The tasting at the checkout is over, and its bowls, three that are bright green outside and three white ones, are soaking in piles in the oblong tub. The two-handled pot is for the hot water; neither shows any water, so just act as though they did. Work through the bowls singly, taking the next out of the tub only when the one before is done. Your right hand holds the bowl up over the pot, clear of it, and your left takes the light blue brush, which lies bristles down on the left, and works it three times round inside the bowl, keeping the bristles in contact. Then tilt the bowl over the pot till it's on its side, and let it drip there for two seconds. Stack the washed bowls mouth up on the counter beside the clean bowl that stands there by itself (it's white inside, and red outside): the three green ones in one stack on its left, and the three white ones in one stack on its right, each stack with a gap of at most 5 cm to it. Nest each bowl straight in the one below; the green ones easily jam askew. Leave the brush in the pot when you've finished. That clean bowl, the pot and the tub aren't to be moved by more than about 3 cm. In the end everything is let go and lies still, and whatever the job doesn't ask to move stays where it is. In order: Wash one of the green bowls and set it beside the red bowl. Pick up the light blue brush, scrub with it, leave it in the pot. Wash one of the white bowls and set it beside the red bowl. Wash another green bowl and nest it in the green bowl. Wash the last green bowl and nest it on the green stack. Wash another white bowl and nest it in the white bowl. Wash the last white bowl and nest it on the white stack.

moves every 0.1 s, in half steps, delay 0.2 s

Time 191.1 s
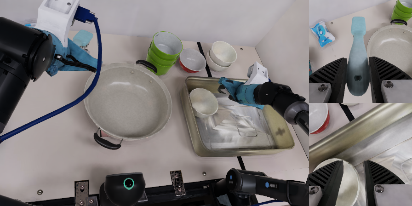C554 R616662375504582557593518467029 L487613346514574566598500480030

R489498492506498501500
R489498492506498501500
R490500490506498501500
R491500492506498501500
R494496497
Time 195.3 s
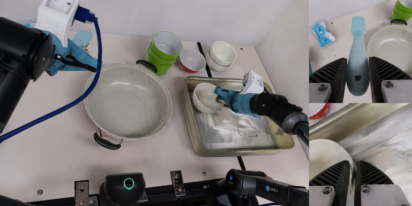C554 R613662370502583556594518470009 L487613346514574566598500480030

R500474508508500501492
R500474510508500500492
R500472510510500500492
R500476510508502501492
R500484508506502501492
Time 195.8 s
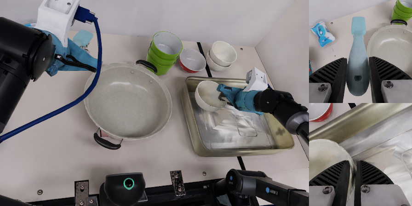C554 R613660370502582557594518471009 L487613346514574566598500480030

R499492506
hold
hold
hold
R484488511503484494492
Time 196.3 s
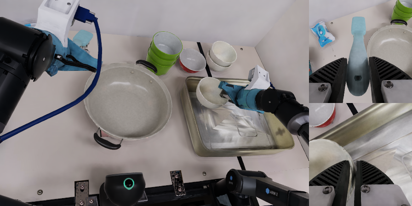C554 R613659371502581559593519470009 L487613346514574566598500480030

R465476522504472489492
R448468529505460485492
R442468528503458484492
R441474523501458482492
R439478519501458482492
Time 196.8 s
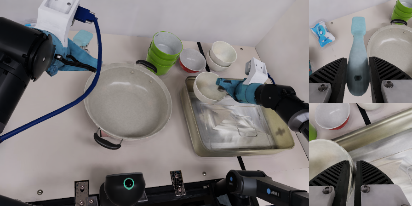C554 R606652376496578563599512491009 L487613346514574566598500480030

R437480519501458482492
R438480517501458482492
R436482514504458480492
R435482512504458480492
R433486512505458483492 L512500488501510506490
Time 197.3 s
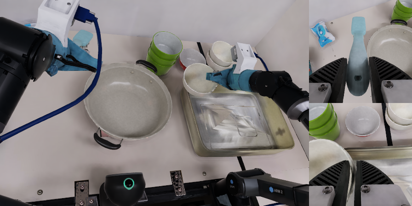C554 R594646380487576563599502517009 L487613346514574566598500480030

R433486510506458481492 L526498479502520511490
R431488507508458481492 L534498470501528514490
R428486505508458481492 L536498462503530517490
R428486503508458481492 L532500457503530519490
R428486503508458481492 L530500457505530519490
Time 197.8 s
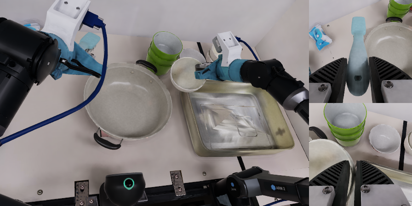C554 R580641383477574563589489544009 L492613344517573566595506469030

R427488498510458481492 L527504456505530519490
R425490496510458481492 L525506456503532519490
R424492492509458483492 L523508455503532519490
R425492490512458482492 L521508455505530519490
R423494488511458484492 L521508455505530519490
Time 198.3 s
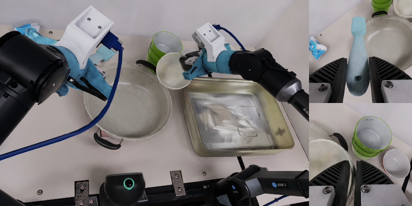C554 R564636383467572561570476567009 L498611337523572565585517451030

R424496484513458484492 L517508454505530519490
R422496481513458484492 L514506456507530518490
R421496479515458485492 L512508456507530518490
R419494479515458486492 L510508459507530518490
R419492477516460489492 L509508461507528518490
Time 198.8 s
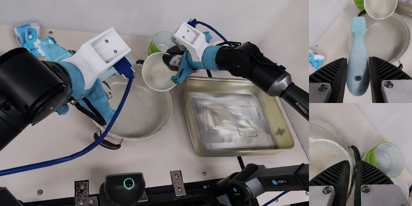C554 R549634380458571557544462581009 L503610330530571564571528435030

R444496485512472492492 L521512477505522519490
R467498494507486497492 L529518495503514519490
R486502499 L541528520498500520490
R493502503 L547532533495492517490
R495502505 L546530537495490515490
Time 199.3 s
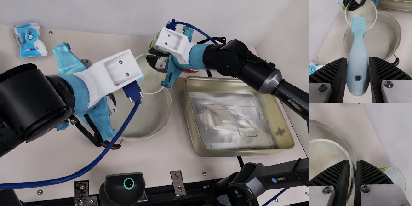C554 R539633376452570553527454585009 L509611327531571563557538428030

R495504505 L528520524496492509490
R495502503 L520518522499496506490
L516514521499496504490
L516514523
L514514523
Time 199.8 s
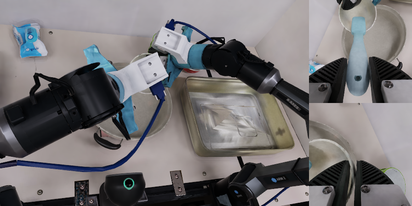C554 R539633377452569553527454584009 L516616333523576561557540429030

L510510520
L511508516
L510510514
L510512514500498502490
L510512514
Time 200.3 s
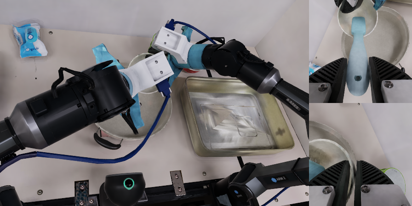C554 R539633377452569553527454584009 L519619337522576561558541429030

L506510509
L503504507
L499500504
L497500504
L497500504
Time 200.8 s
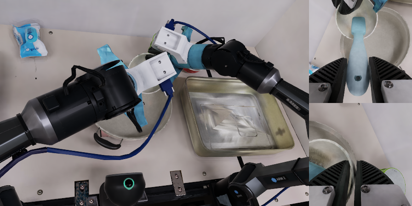C554 R539633377452569553528454584009 L520620338521576561558541429030

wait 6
L503500517503500505490
L507500536506498509490
L505506525503498507490
L503508505497500504490
L506510489492500499490
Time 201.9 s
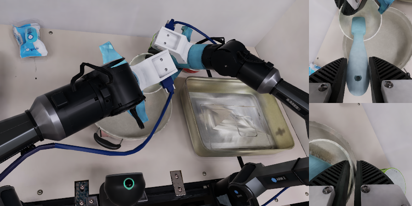C554 R539633377452569553527454584009 L521621342518576563557544431030

L511512484489502494490
L517510487491502492490
L522506492493504493490
L522498502501506494490
L521494510507506497490
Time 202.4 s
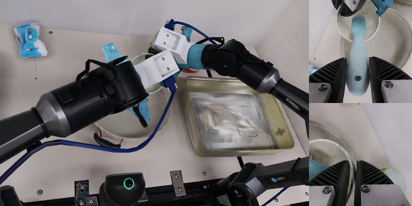C554 R539634377452570553527454584009 L522622341520577560559540429030

L510492514508504501490
L497492516509502506490
L486494512509500508490
L478496508506498511490
L476502498500496510490
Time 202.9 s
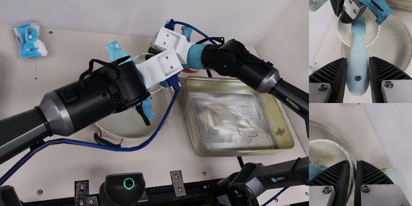C554 R539634377452569554527454584009 L524620343521575563558542430030

L472508489494496509490
L475514483491496506490
L482518478487496504490
L492518476488498500490
L501516476486500497490
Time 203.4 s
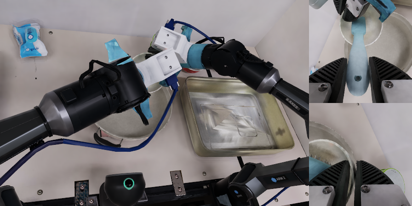C554 R539633377452569554527454584009 L523620343519575563557543431031

L509510483491502496490
L514506492495504495490
L510500502502504498490
L508494512508504500490
L501492514509502504490
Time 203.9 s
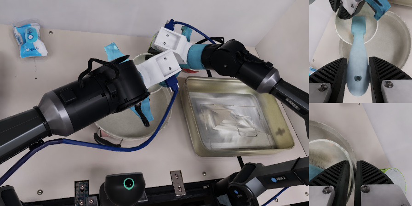C554 R539634377452570553527454585009 L524622341521577560558539429031

L489494514509500508490
L481500505504498509490
L473502501502496511490
L472508495498496510490
R502504500 L470512488492494509490
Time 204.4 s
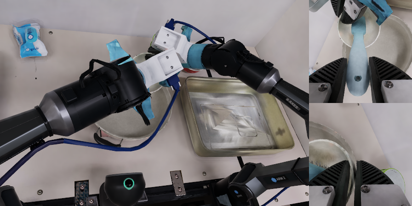C554 R538633377451569554528454584009 L524620343521575563557543430031

R502504500 L477516483489494506490
L484520479487496504490
L496516479488498500490
L506514481491500496490
L510508490495502495490
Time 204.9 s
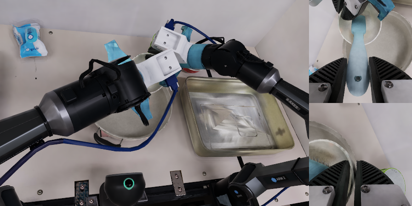C554 R539633377452569553527454584009 L523621342519577561558541430031

L514502499499504496490
L509498508504504499490
L504494513508504501490
L492494511507502505490
L482496509506500509490
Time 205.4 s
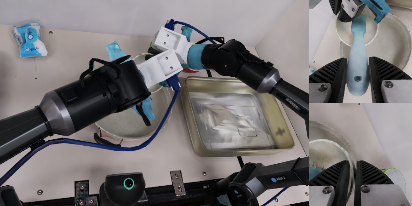C554 R539633377452569553527454585009 L525621342522576562558541430031

L475500503504498511490
L470504498500496510490
R502502498 L471510491496494509490
R502502498 L475516483491494506490
R502502498 L484516479489496504490
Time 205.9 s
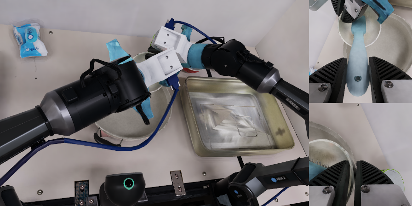C554 R538633377451569554527453584009 L523620343519575563557543431031

R500502498 L492516476488498500490
L496516477488500498490
L501512482491500496490
L507506487494502497490
L508504491496504497490
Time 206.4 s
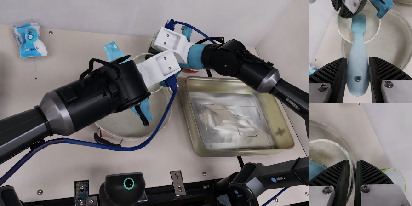C554 R539633377452570553527454585009 L523622341520578560558540429031

L506504491
L505504493
L503502493
L501504494
L501504494
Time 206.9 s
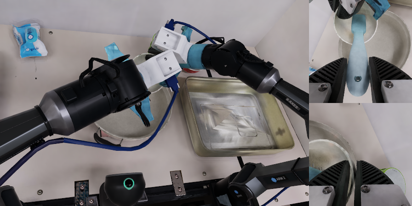C554 R539633377452570553527454585009 L524622341521578560558539429031

L501504494
L501502494
L501502494
L501502494
L501502496
L499502496
L499502496
hold
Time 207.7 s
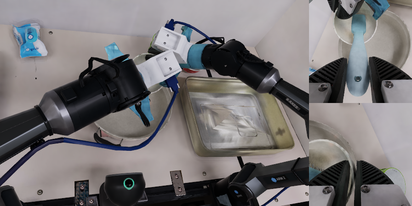C554 R539634377452570553527454585009 L524622341521578559558539428031

hold
hold
L481488480502500500490
L463474460506502501490
L451464448506502503490
L438460450508502500490
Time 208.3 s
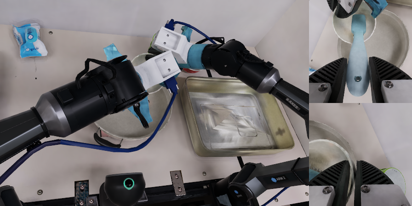C554 R539634377452570553527454585009 L522621338523578559557538427031

L429460454507504495490
L429464456507506493490
R486504501512490502492 L434470463506504491490
R471508503524482504492 L435478469502500488490
R464510499535476507492 L446490496497484485490
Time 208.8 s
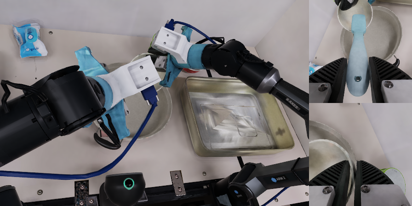C554 R538633377451569554527453584009 L510613327529574561555539426031

R461510493539476507492 L458496519493474484490
R466504487541476508492 L469500537489464482490
R468498486543476510492 L471498547492462480490
R475492483545478508492 L472494552492460478490
R477488479545478508492 L474492554492458478490
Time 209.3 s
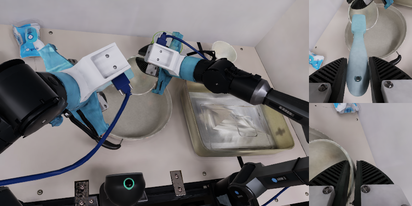C554 R531636376439552560518436574009 L500613329527573562571529436031

R485484473548480507492 L471490556494458477490
R489482470547482509492 L467488557496458477490
R496478465547484509492 L463488558496458477490
R501476464547486511492 L461488558497458475490
R505474460545488510492 L459488553498460477490
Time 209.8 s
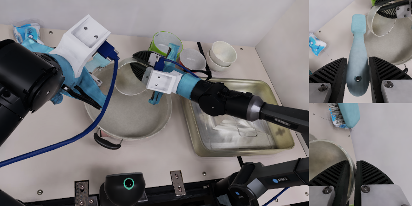C554 R528635371428530562512416554009 L494614337519574564589514457031

R509474463539492509492 L463488548500466480490
R512476470533494508492 L468488541501472484490
R510482481521496506492 L478486530504480489490
R509484483517498505492 L488486522503488494490
R510488481518496503492 L495488517505494497490
